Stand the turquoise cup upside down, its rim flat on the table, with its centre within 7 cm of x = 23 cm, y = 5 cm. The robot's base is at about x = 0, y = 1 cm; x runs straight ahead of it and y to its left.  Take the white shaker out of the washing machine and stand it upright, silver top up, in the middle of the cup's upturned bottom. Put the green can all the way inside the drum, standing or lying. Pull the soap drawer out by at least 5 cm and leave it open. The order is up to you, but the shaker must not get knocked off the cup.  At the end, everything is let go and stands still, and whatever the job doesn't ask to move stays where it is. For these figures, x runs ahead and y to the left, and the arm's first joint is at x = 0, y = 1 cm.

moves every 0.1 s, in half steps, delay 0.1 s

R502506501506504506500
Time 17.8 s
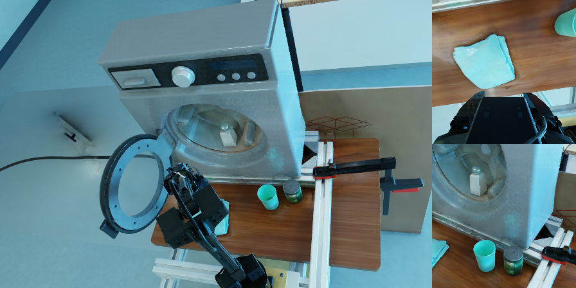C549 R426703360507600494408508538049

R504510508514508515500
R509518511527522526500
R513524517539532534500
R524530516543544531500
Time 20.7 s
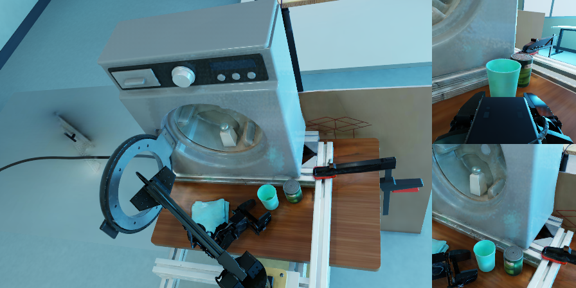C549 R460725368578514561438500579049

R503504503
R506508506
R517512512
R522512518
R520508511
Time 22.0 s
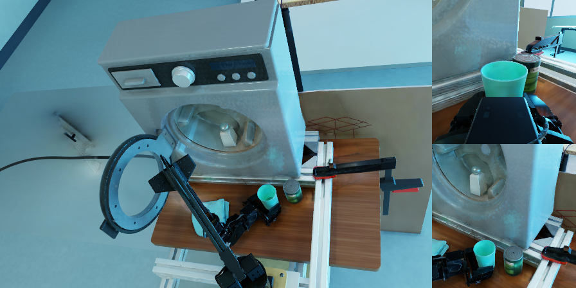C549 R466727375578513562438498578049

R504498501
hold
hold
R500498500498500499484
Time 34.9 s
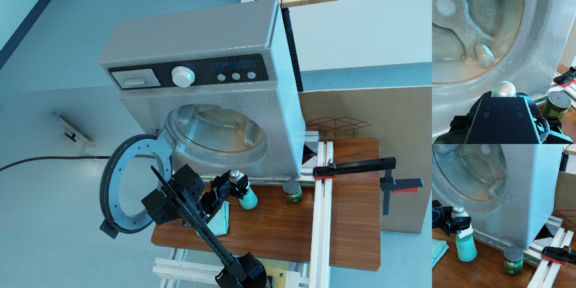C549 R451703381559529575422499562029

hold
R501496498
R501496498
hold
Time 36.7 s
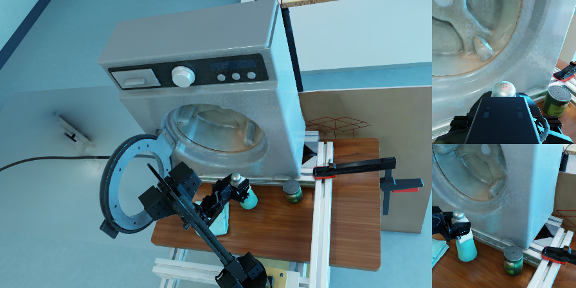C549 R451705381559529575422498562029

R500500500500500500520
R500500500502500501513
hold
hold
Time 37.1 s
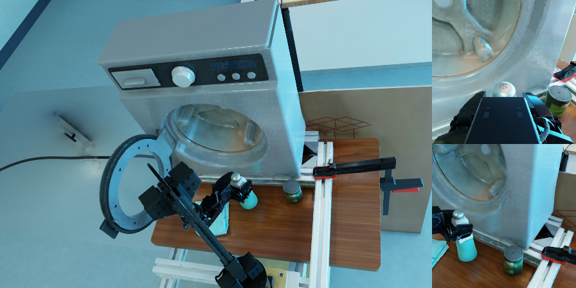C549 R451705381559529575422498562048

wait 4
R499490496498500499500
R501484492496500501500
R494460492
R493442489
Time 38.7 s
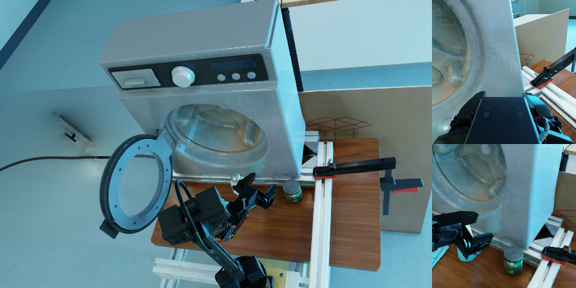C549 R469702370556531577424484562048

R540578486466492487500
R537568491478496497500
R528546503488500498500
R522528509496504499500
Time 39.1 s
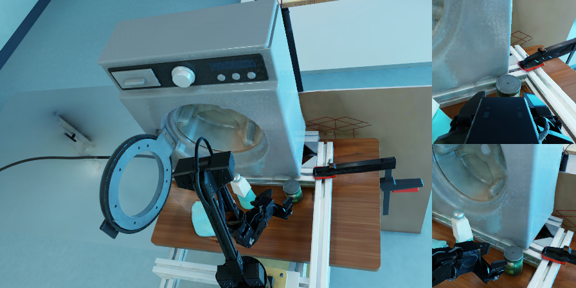C549 R475715367553542573419500559048

R511510510
R508504501
hold
hold
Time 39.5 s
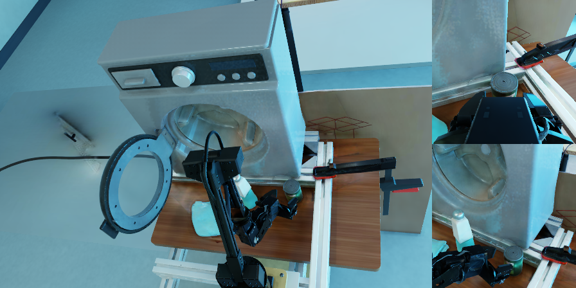C549 R476716369553542574419501558048

hold
R505504504497502501500
R507508504496500501500
R512512514
R518514521498504499500
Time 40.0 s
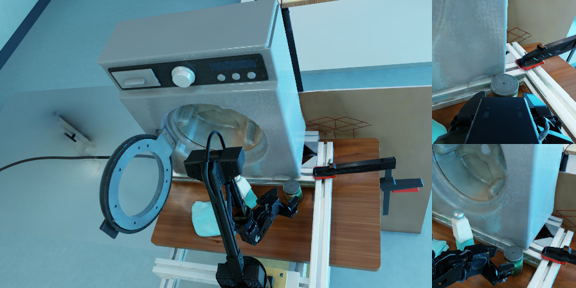C549 R478717371553541574419499559048

R516512516
R511512512
R513512511
R511510512
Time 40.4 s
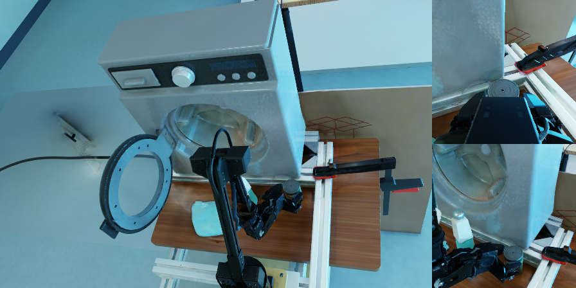C549 R480719374554541574420499560048

R510510509
R508510509
R508510509
R508510509
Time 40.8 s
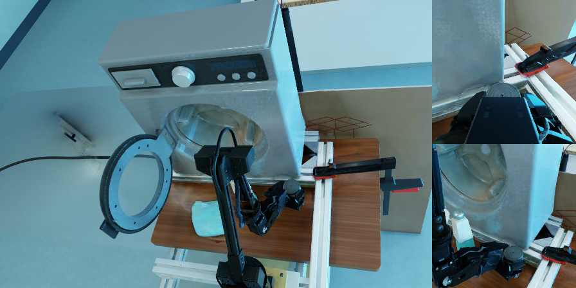C549 R482720376554541573420499560048

R505506504
R503506499
R501504498
R501504498
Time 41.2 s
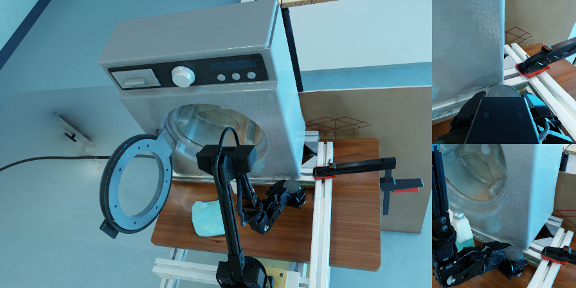C549 R482720377554541573420499560048

hold
hold
hold
hold
hold
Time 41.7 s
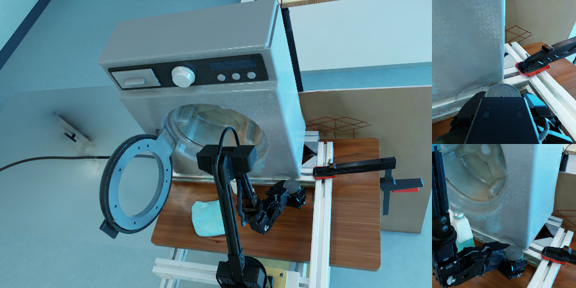C549 R482721377554542573420500560048

hold
R500500500500500500483
R500500500500500500483
R500500500500500500489
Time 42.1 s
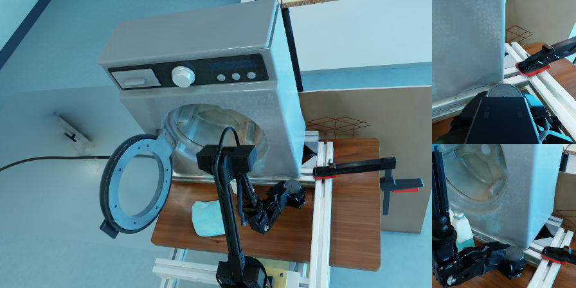C549 R482721377554542573420500560043

R500500500500500500489
R500500500500500500490
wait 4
R501488496
R502476492500502500490
R497456495
R489440501502496501490
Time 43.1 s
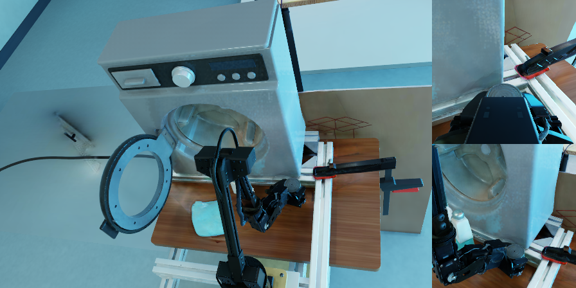C549 R483717377554543572420500560042

R473426504508486501490
R463416505515482501490
R449412507516474501490
R442412510519468500490
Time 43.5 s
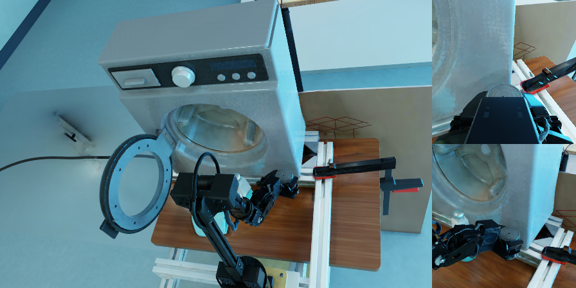C549 R477702378546540580414495551042

R431408524522462490490
R420404539522456484490
R416430565514458496490
R421452588510466508490
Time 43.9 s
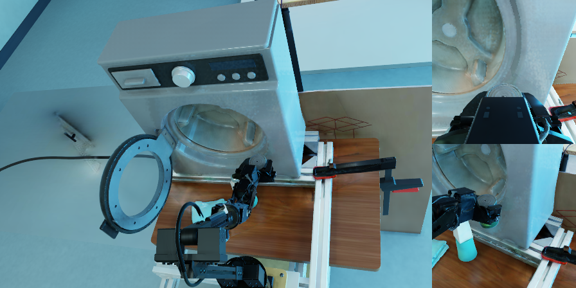C549 R463686386523528593403497525042

R422484597498476520490
R424504597486482529490
R441518596482480509490
R460526596483480488490
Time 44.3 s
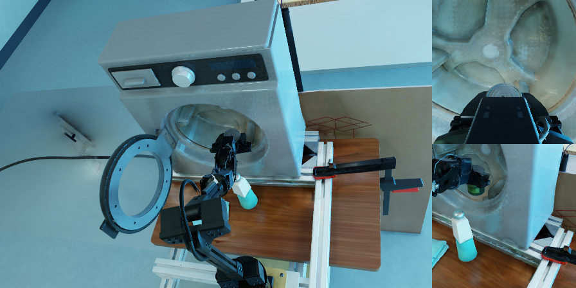C549 R449686406505536593401488510042

R480540567487484481490
R488548542493484477490
R494538517495490488490
R496524507
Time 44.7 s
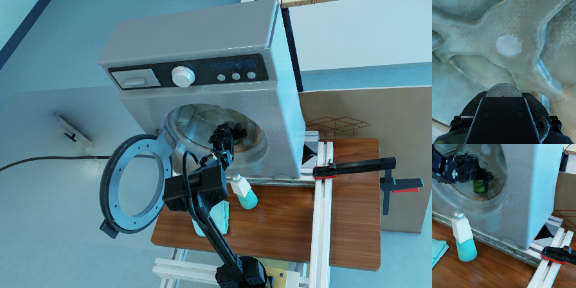C549 R447694415501544590400501501042

R497510501
R496508499
R496504499
R496506499
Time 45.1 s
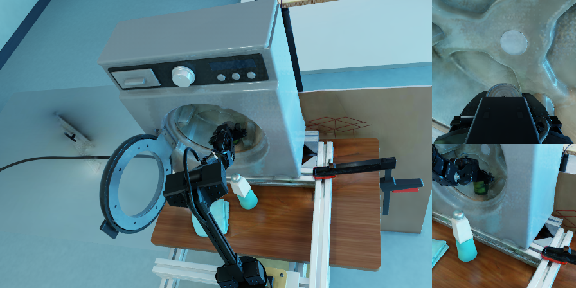C549 R446694416501542591400501500042

R498506499
R496506499
R499504497
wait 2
R500500500500500500514
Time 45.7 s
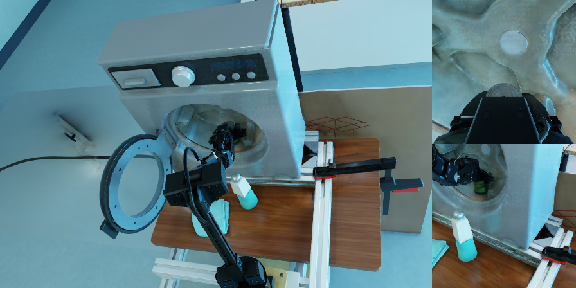C549 R446694416500542591400501500042

R500500500500500500508
R500486487500500500505
R501464477
R492436460508502507500
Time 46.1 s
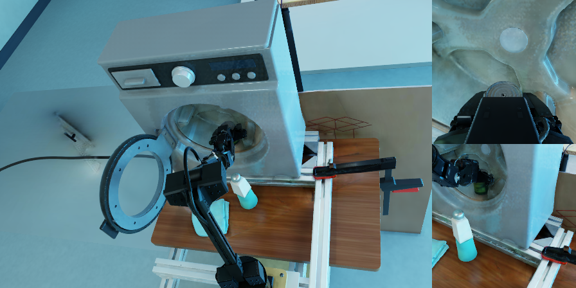C549 R446693415501543590400500500048

R484414446516504516500
R464396442531510533500
R448386445543512548500
R436380450548508552500
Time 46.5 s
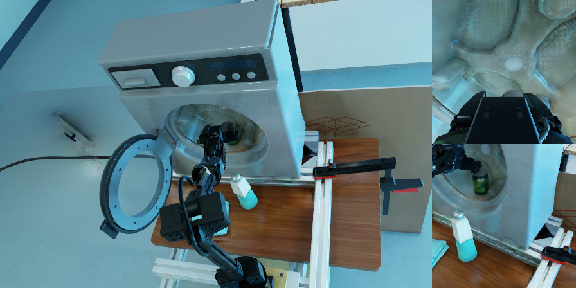C549 R440675405500525597403476506048

R433378453547506555500
R432380457541504562500
R435386462533502567500
R435392473524506573500
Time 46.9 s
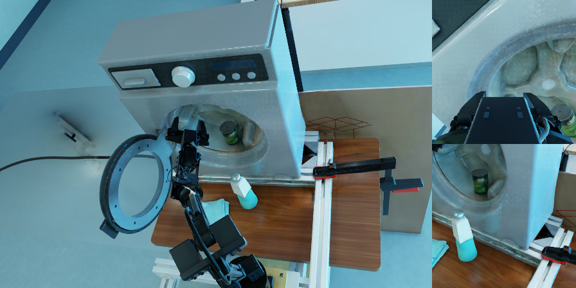C549 R426653397502499600424435501048

R435394481516508579500
R437400486507512580500
R444406490501516582500
R453424495497516568500
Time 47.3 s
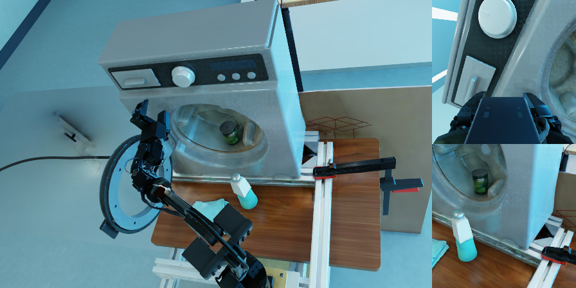C549 R414631395516497599476403501048

R460438500494514557500
R484464516495510534500
R500484527498502512500
R506496519
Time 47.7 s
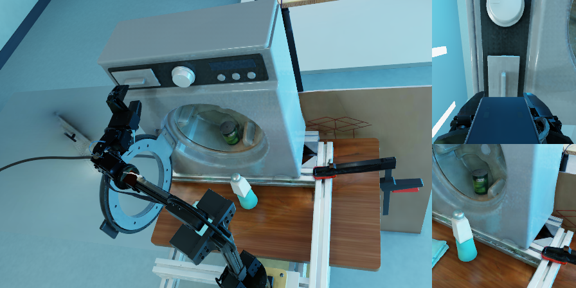C549 R409623397522504597503400504048

R508496507
R502496501
hold
hold
R504496506500500500478
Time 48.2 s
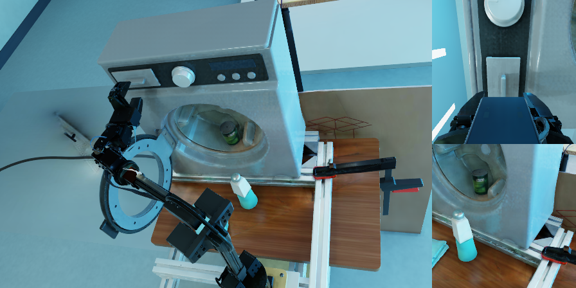C549 R409622398523505597503400504048

R504500514500500500478
R506498519500500500488
R506498519
R506498515
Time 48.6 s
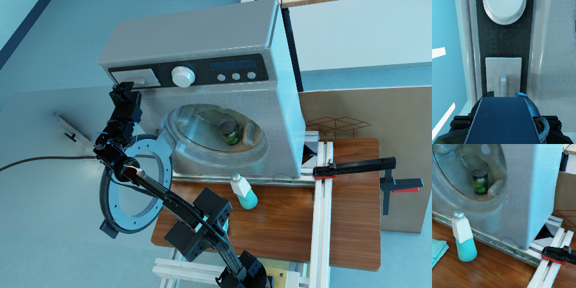C549 R410622401523505597503400504027

R506498515
R505500512
R505500512
R504500514
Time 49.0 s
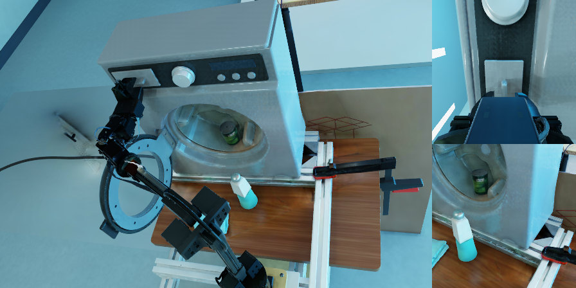C549 R411622404523505597503400504027

R503498509
R503498503
hold
hold
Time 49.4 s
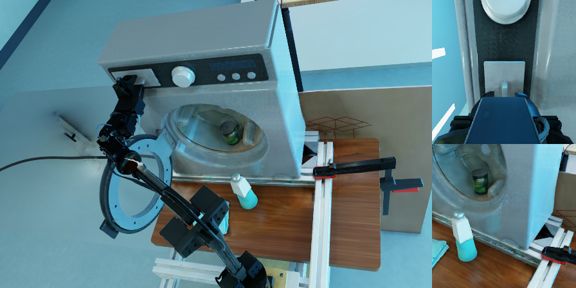C549 R411622405523505597503400504027

hold
R500500500499500502473
R500500500499500502473
R500498500500500500488
R500498500500500500494
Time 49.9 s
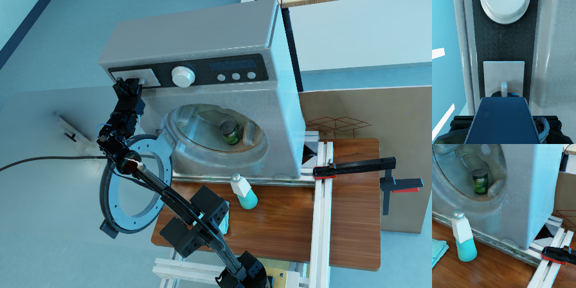C549 R411622405523505597504400504007

R502498501500500500494
R500500500500500500493
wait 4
R497498489
R497498476
R493498458501500503493
R490496442
R487494437
R489494437
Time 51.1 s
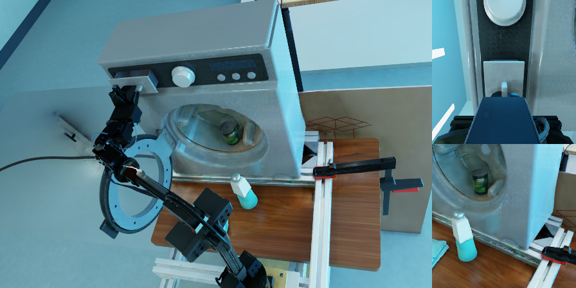C549 R409622397523506597504400505007

R491496451
R494496467
R498494480
R500496487
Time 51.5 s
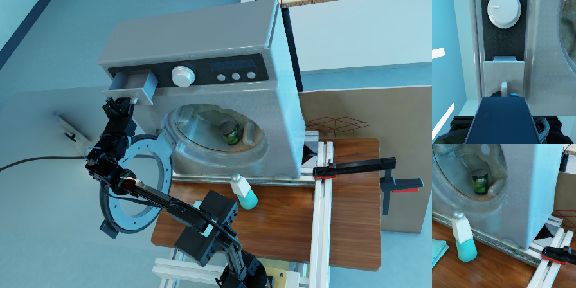C549 R408622391523506597504400505007

R501496492
R501496492
R501496492
R501496492
R500496494
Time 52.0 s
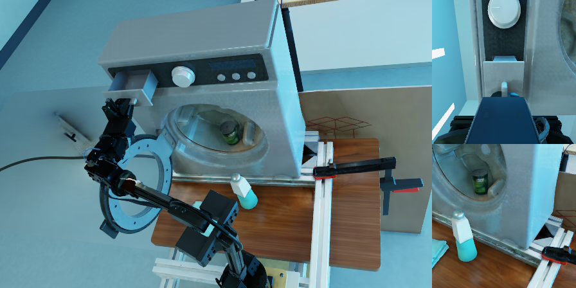C549 R408622390523506597504400505007

R501498496
hold
hold
R501498498502500501540
R500498500502500501540
